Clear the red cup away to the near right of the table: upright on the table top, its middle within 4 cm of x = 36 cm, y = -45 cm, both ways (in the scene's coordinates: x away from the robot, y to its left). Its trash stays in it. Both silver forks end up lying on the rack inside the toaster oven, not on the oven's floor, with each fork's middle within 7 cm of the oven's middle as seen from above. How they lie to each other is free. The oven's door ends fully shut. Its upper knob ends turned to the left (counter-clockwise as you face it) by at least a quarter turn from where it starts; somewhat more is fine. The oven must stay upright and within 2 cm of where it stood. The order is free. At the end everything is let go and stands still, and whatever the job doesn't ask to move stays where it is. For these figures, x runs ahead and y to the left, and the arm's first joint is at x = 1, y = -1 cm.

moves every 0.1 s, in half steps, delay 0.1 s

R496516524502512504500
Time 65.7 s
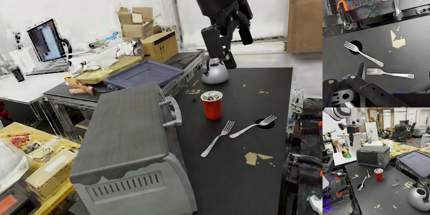C529 R535541365533594506436527428089e622435333

R492534550503526509500
R491536554503528509500
R492544568502534511500
R488548573504538512500
R489538562503530509500
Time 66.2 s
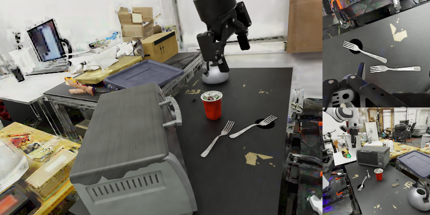C529 R534547373528596502423523440089e620435335

R489542565505532510500
R488546571507536512500
R490538560505532510500
R492542568505534510500
R488544573507538512500
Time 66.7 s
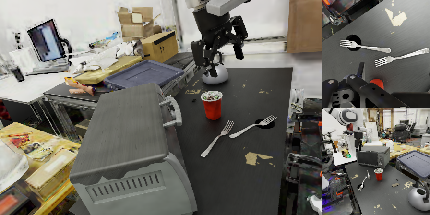C529 R532554384521598499411519457089e615435339

R492536561506530509500
R491542566505532510500
R488546573507536512500
R492538564506530509500
R493544567506532509500
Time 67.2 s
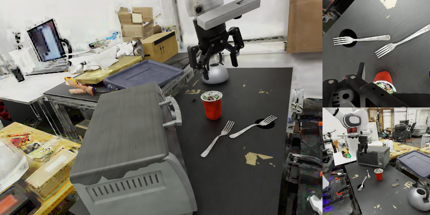C529 R530562395513599497403512478089e609435345

R491550573506534509500
R490546567506530509500
R492556568505530508500
R491562570505530508500
R489564569505530508500
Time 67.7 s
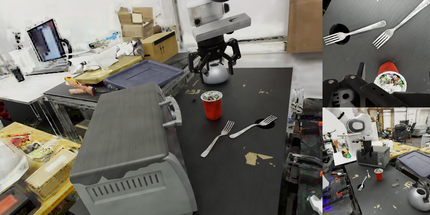C529 R529571405507600497400507497089e604436352

R490550556504522505500
R489544550504518505500
R487538546504516505500
R486532543504514505500
R488530540505512503500
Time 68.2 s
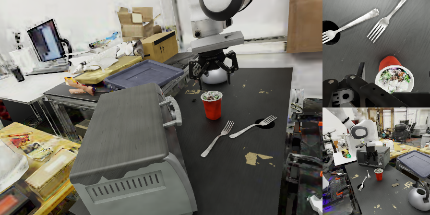C529 R528580412502600498401502510089e598438359

R491524537503510502500
R492520535503508502500
R491518532503508502500
R492516531503508502500
R493516529503508502500
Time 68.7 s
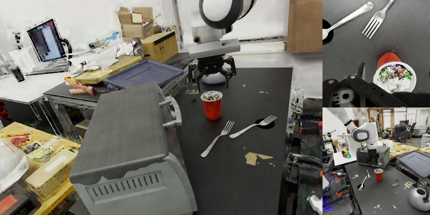C529 R527584416500600498401501515089e595440363

R493514529504506500500
R495510526
R496506521
R495502518
R495500518
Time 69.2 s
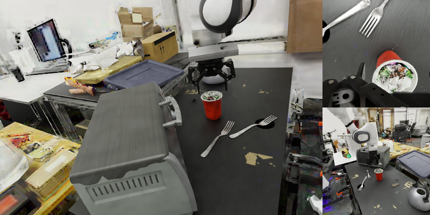C529 R527586417500600499401500517089e594441365

R496500517
R496500517
R497500515
R498500511
R498500506
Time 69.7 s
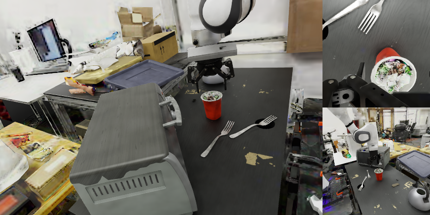C529 R526586419500600500402500518089e594441366

hold
hold
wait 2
R501522503
R500546504
R499566509
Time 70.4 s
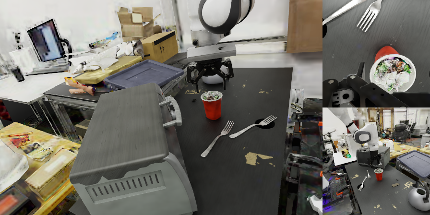C529 R526587420500600501402500517089e592442367

R501574510
R498562511
R497544519
R496528524
R499518528
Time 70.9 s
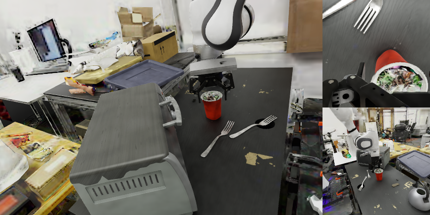C529 R527598422500600500402500518089e587446374

R500512522
R501508520
R501506520
R501504520
R503504521
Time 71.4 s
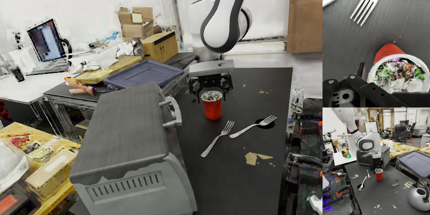C529 R527600426500600500402500519089e586448376

R505504522
R504504517
R502502511
R502502504
hold
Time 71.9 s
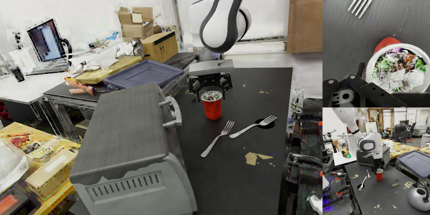C529 R527600428500600501402500520089e586449378

hold
hold
hold
hold
hold
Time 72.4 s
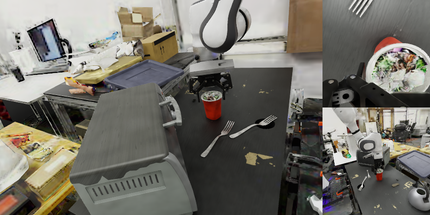C529 R527600428500600501402500518089e586449378

R500498500497500501460
R500498500497502501460
R498498499497502501460
R498500496497502501460
R497500493497502501460
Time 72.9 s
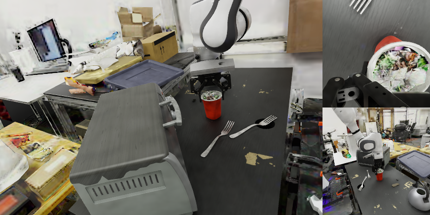C529 R527600429500600501402500517080e586449378

R497500493497502501460
R497500493
R499500494
R500500496
hold
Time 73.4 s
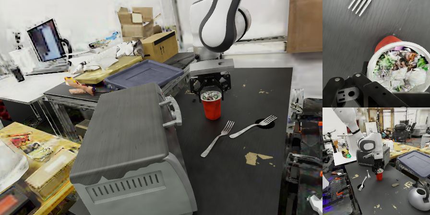C529 R527600428499600500402499518080e586449378

R515470507
R525442516501504498490
R547442535501510498490
R564448548503514499490
R577464557502516501490
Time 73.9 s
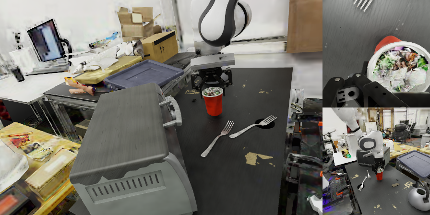C529 R531595432500600499402500522080e589447377

R567480543502512501490
R571488541503512499490
R574492540503512499490
R580490546503514499490
R564490537503512499490
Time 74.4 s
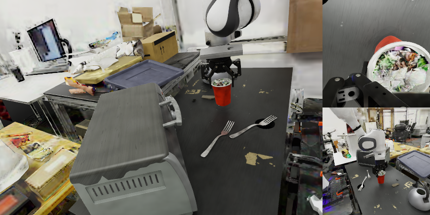C529 R543594443500600499405500530080e593446378

R568488539503514499490
R568488542503514499490
R575488550502516501490
R563488543502512501490
R565488547503512499490
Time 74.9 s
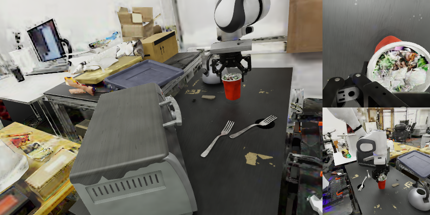C529 R555594451500600498408500539080e597446380

R565488551503514499490
R570490557503516499490
R557492548503512499490
R560494551501512498490
R562496554501514498490
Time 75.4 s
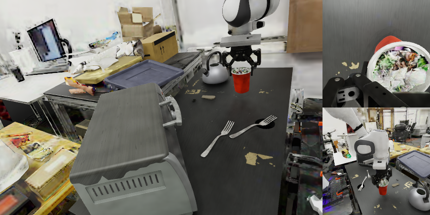C529 R567593459500600499411500546080e600447382

R571498563501516498490
R559500552501512498490
R562500554501512498490
R563500557501514498490
R570500564501516498490
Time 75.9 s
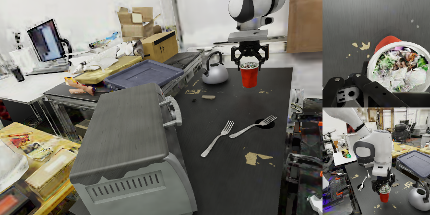C529 R578593468500600499416500554080e602448386

R558500554501512498490
R561502556501512498490
R558504554501512498490
R558504554503512499490
R555502552501512498490
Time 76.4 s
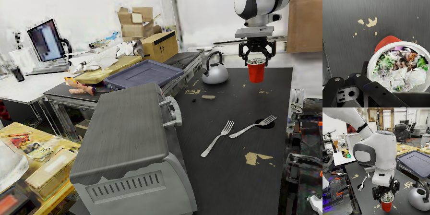C529 R589593477499600499421500561080e604450390

R542502539501508498490
R527510529
R518518521
R514524516501504498490
R514524516
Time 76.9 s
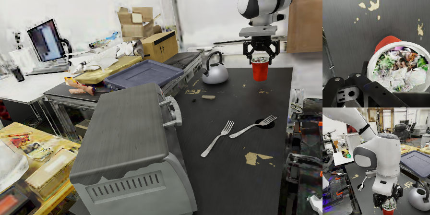C529 R594595480499600498423501563080e605453393

R514522519
R514518519
R515518521506502499490
R515516521506502499490
R512512522508502498490
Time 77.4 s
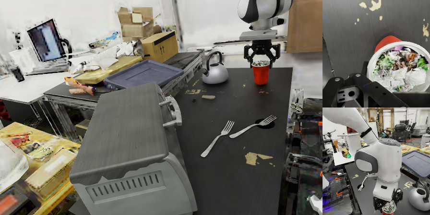C529 R595599480499600496424502564080e605455396

R510506521508500498490
R509504520508500498490
R508504517508500498490
R508504517508500498490
R508504517507500497490
R509504513
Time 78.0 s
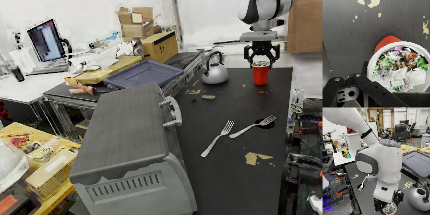C529 R595600482499600498424500564080e605456397

R509504508
R507502504
R503502502
hold
hold
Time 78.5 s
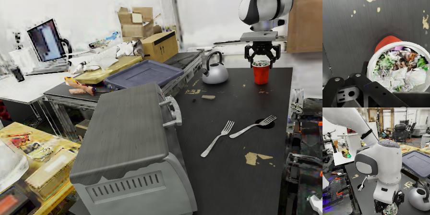C529 R596600483500600500424500565080e605456397

hold
hold
hold
R501502498500500500514
R501502498500500500510
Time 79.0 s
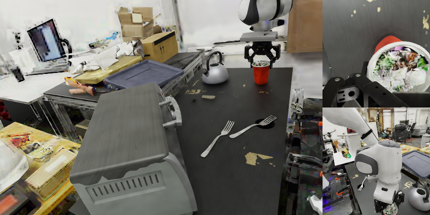C529 R596600483500600500424500564080e604456397

R501502498500500500510
hold
R499494502
R498490503
R498490503
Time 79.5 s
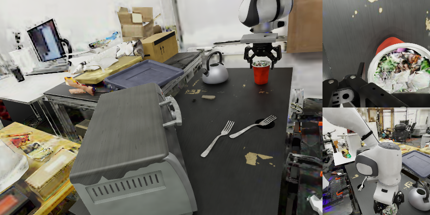C529 R596601483500600500423501564089e604457398

R500490500
R499492497
R500494496
R500494496
R500458496
R500424496
R495392485
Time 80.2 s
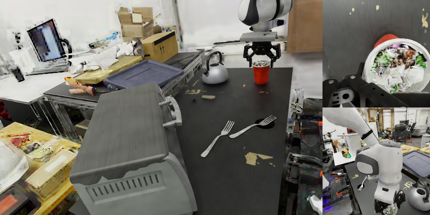C529 R596598485500600501423499564089e605455395

R493376474496504500500
R476394449494508498500
R459422426492512497500
R446448410492514497500
R440466404493514496500
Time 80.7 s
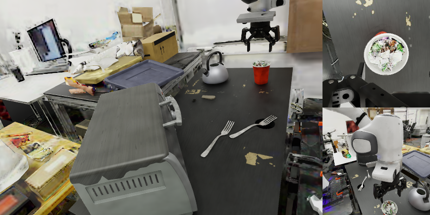C529 R591579481500600501426499567089e606447384

R440472404492514495500
R443472404492516495500
R462478426492512497500
R461478427494512498500
R459476424495514497500
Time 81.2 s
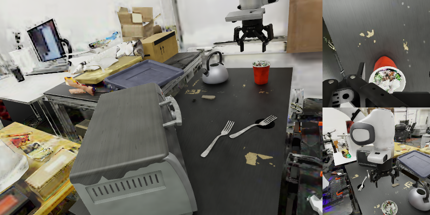C529 R580575468502600498431502572089e606442375

R450474415493514496500
R457478430493510496500
R454476428493512496500
R455476426493514496500
R449474417493514496500
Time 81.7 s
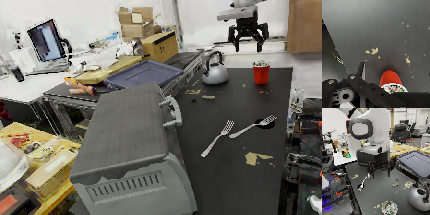C529 R571571458503600496437505577089e606439368

R461478432495510497500
R457476430495510497500
R458476425495512497500
R449474417493514496500
R461480432495512497500
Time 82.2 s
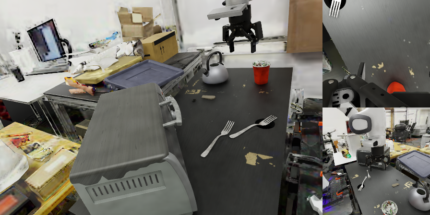C529 R562566447504600495442507581089e607437362

R457478430495512497500
R455478426493514496500
R449476417492514497500
R458482432492510497500
R456482429492512497500
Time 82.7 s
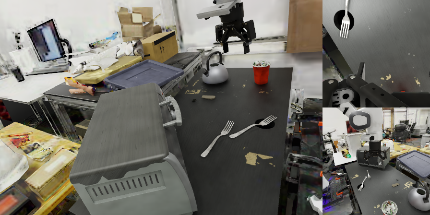C529 R553562437506600494448509585089e608436357

R452484424491514499500
R441482414491516499500
R451486428491514499500
R449486424491514499500
R447486420490516501500
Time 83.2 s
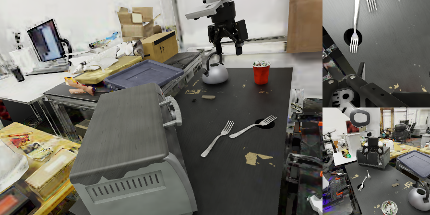C529 R544560427508599492453511588089e608436353

R438486412490516501500
R451488428490514501500
R449488424490514501500
R446488422488516500500
R436486414488516500500
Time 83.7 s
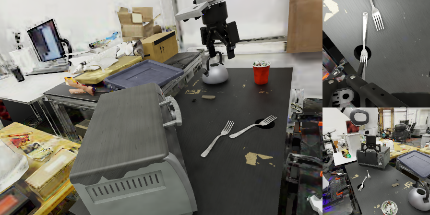C529 R536558417508599490460512591089e607435351

R447488430489512498500
R444488428489514498500
R441488426489516498500
R432490418488518500500
R443492433488512500500
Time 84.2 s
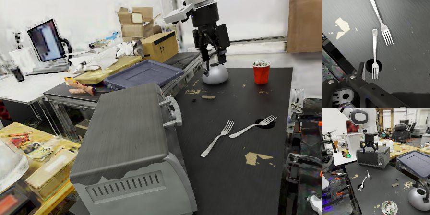C529 R526557405508599489468513594089e606435349

R441496429488512500500
R436498426488514497500
R427500417486518496500
R439502432486514496500
R437504428485514497500
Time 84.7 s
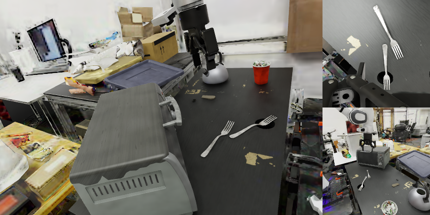C529 R517556394508599487474514595089e604436349

R433504426485516497500
R425504416485516497500
R440502430488512497500
R438502427486514496500
R434502424486516496500
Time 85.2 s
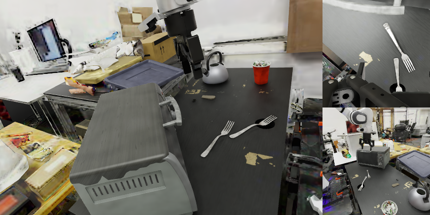C529 R508556384508599485481516597089e600437350

R429502418486516496500
R438504429486512496500
R445504434486512496500
R452504441486512496500
R455502445486510496500
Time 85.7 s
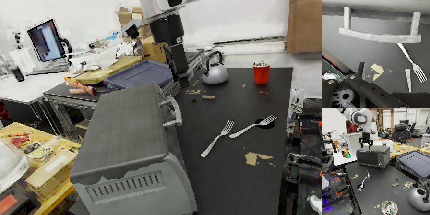C529 R499556375508598483488518598089e596438352

R460502448486510496500
R462500452486508496500
R467500455488508497500
R469500459488506497500
R474500459488506497500
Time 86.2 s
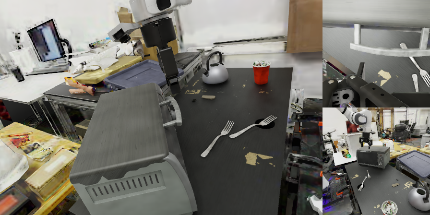C529 R495556371508598482491519598089e593439353

R474500459488506497500
R474502459488506497500
R478502464488506497500
R483500468488504497500
R485500471488504497500
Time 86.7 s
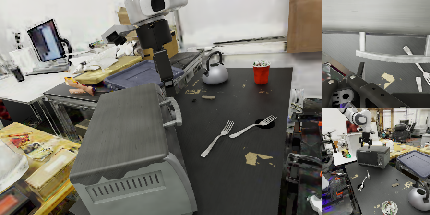C529 R493557368508598481493519598089e592439353

R487500472488504497500
R487500472489504498500
R488500474489504498500
R490500479492502497500
R493500486494500498500
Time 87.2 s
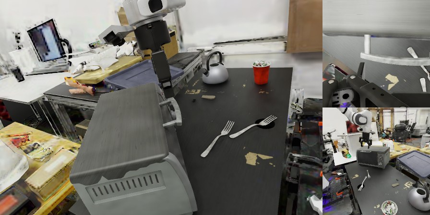C529 R492556366508597478494523597089e591439354

R494500494
hold
hold
hold
hold
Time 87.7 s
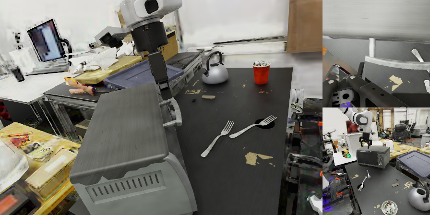C529 R490557365509597476494524597089e590440354

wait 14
R503502499
R503502499
R499522494500500500460
R493540488500500500460
R490556489500500500460
R482566491502500501460
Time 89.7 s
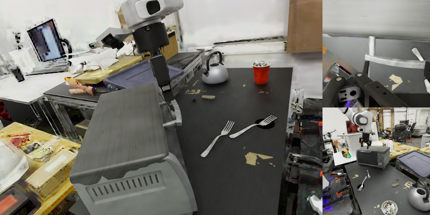C529 R492559364510597476494525597068e589440355

R480568494502500501460
R481566497503500502460
R484556502503500502460
R489548502503500502461
R497536505504500505471
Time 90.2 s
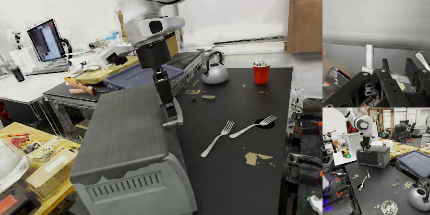C529 R491567363510596474495527596021e586442357

R505526508504500505480
R532526509498500511489
R558528509495500516500
R554522509494500513500
R569526511494502517500
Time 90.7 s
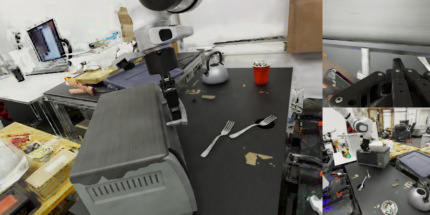C529 R496572364506595471493530595000e587441357

R573528509492502523500
R558524506496502521500
R567532510494500527500
R568536508494500534500
R554530509496500528500
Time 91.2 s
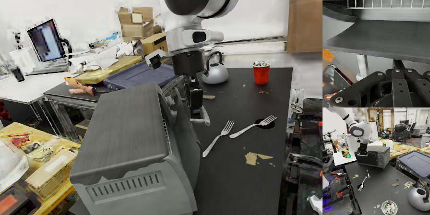C529 R507577364493592462488537592000e594439354

R560540515500500533500
R558546514500500540500
R558556514500502548500
R561566516502502549500
R555570519504500550500
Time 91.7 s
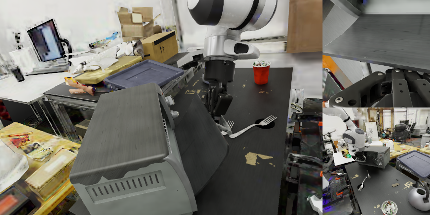C529 R518585364468584457479538590000e596438354

R543574518504500550500
R530580519501500550500
R521584516498500551500
R513588513496500550500
R509592513495500549500e420586643
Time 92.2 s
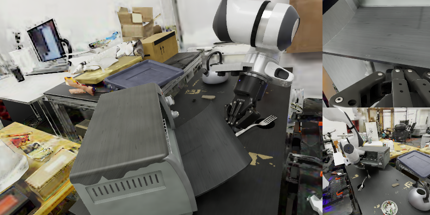C529 R526597365441569458468527591000e592442364

R525564513496500533500e449564605
R536540514496502517500
R540516512498502506500
R537498509
R541492503
